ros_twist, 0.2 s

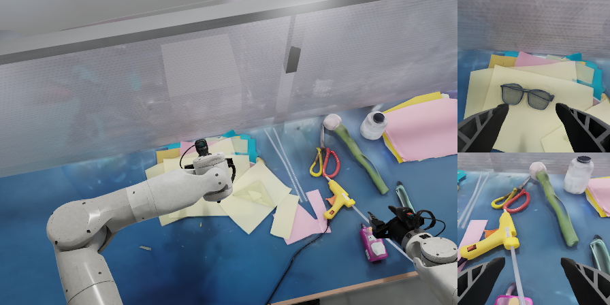R 408 -434 94, 73 24 -64, 30 -95 -1, 67. L 514 96 187, 52 17 -84, 31 -95 0, 56. Camera 39 -9 1200, 46 3 -89, 2 -100 -2

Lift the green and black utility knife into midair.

right_twist: {linear: {x: -0.068, y: -0.275, z: -0.003}, angular: {x: 0.03, y: 0.08, z: -0.44}}
right_gripper: {position: 0.062}
left_twist: {linear: {x: -0.003, y: -0.003, z: 0.004}, angular: {x: 0.00, y: 0.00, z: 0.00}}
left_gripper: {position: 0.055}
